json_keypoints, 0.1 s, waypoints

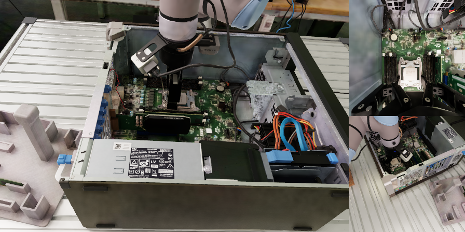R 322 -66 33, 2 -1 -100, 100 -1 2, 67. Camera 810 -105 492, -67 7 -73, 2 100 8
{"arm": {"points": [319.1, -65.4, 152.6, 278.2, -65.7, 31.7, 365.0, -66.3, 33.5]}}

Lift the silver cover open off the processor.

{"arm": {"points": [317.7, -64.4, 152.8, 281.1, -66.3, 32.0, 359.4, -66.1, 33.6]}}
